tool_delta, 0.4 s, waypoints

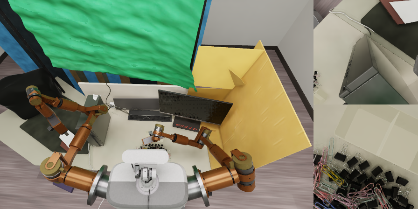R -61 1185 488, -14 91 39, 93 0 35, 84. L -582 889 428, -3 100 -3, -71 0 70, 84. Camera 1318, -1 83 56, 100 2 0

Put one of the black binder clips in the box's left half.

R490511503497494515461 L500500500500500500499
